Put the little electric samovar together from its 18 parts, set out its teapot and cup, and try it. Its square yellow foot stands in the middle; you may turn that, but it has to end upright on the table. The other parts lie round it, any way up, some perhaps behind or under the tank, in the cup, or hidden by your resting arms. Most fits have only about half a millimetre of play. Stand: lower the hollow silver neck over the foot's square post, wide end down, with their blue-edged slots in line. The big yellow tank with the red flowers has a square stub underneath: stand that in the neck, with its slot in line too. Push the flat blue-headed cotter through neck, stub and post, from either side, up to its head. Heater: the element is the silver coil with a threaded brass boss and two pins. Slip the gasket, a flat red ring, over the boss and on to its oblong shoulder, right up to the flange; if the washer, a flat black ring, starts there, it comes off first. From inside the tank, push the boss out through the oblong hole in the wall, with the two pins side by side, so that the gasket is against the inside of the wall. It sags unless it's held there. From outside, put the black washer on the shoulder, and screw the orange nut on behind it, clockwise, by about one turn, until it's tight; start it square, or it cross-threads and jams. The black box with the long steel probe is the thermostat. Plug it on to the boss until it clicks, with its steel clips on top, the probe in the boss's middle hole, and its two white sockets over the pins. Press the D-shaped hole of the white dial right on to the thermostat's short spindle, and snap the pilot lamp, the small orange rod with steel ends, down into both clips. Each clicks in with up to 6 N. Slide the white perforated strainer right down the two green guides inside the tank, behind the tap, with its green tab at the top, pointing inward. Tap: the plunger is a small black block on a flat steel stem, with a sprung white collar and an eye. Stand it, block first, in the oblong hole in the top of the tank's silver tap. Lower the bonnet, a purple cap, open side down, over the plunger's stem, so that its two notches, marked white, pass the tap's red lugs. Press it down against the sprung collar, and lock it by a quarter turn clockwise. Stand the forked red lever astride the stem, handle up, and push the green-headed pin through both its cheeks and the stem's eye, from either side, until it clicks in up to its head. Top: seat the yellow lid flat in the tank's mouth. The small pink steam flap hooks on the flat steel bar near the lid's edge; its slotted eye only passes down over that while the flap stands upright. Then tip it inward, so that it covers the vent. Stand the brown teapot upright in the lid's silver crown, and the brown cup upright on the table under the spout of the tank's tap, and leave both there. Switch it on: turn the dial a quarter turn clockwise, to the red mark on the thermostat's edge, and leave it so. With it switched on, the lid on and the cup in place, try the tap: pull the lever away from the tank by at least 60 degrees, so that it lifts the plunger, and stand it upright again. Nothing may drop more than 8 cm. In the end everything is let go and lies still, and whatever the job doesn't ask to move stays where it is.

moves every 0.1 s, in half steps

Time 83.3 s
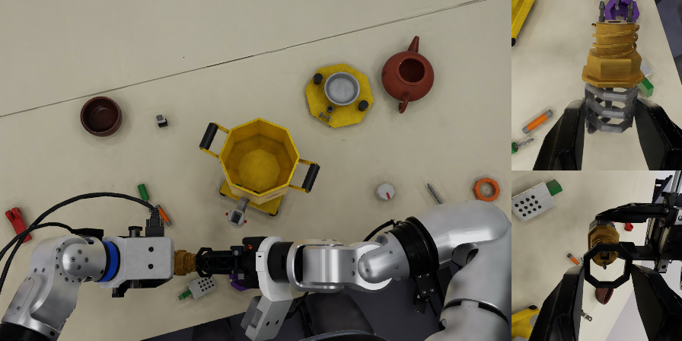C578 R485681258418557503443418496034e567660266 L472693258556583502502501400033e438640215

R520502501504494493490
R545516502511478478490
R561526504518464465490
R575542505523452454490
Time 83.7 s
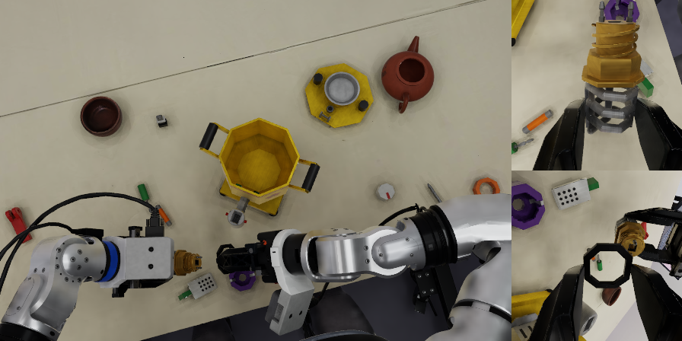C578 R492683259425567499434426484034e572654266 L472693258556583502502501400033e438640215

R582550502522448450490
R588558502523446444490
R589560504523446444490
R590560508526446442490
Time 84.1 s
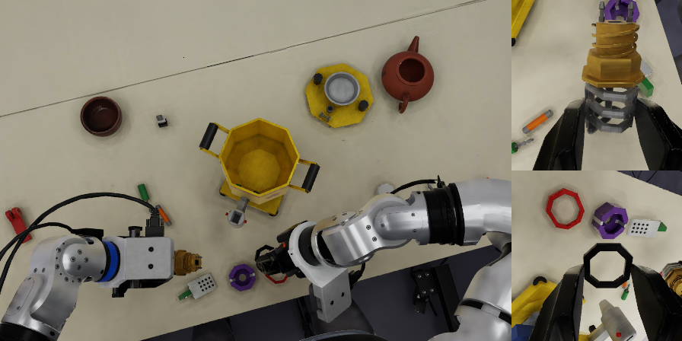C578 R506691259451587490426453451034e573644268 L472693258556583502502501400033e438640215

R595560514527448443490
R593556515529448445490e484500509
R591554517529450447490
R570542516522460458490
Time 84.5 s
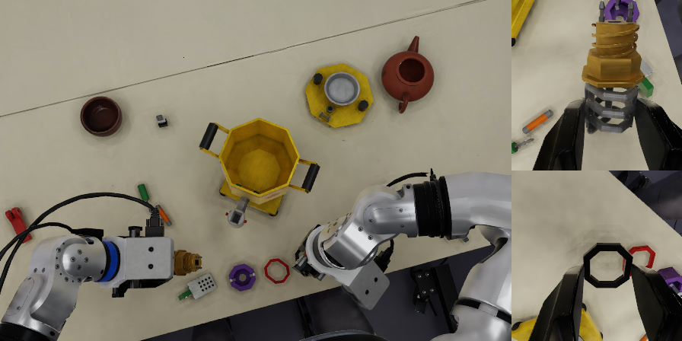C578 R521701260484598495437485423034e570643269 L472693258556583502502501400033e438640215

R554532514518470467490
R532518513511484480490
R516508510507494489490
R506502510505500495490
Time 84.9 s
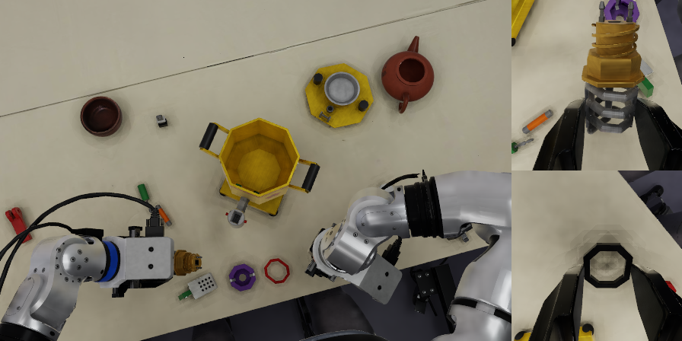C578 R527705261498600500447499415034e568644270 L472693258556583502502501400033e438640215

R503502507
R503502505
R503502505
R501500504
